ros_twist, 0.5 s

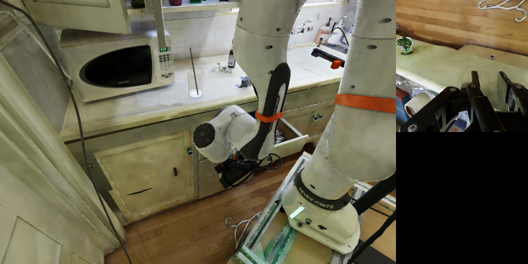R 264 4 -119, -7 -52 -85, 37 78 -51, 25. Camera 53 457 518, 50 -53 -68, -73 -68 0

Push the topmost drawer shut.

twist: {linear: {x: 0.111, y: -0.057, z: 0.000}, angular: {x: -0.15, y: -0.17, z: 0.15}}
gripper: {position: 0.026}
